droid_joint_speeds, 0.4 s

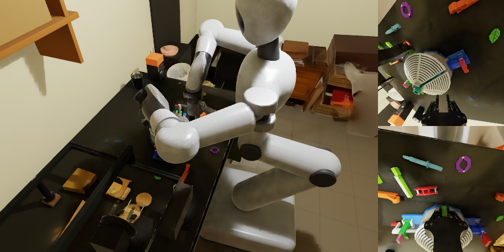R joints 93 13 -117 -102 -5 -2 63, 289 7 58, 0 0 -100, -5 100 0, 14. L joints -88 40 100 -87 54 -49 -24, 475 84 136, 16 -39 -91, 46 84 -28, 24. Camera 44 879 976, 21 -69 -69, -96 -29 0

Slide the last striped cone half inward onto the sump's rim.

[0.10, -0.06, -0.10, 0.04, 0.09, -0.03, -0.10, 1.00, 0.00, 0.00, 0.00, 0.00, 0.00, 0.00, 0.00, 0.65]
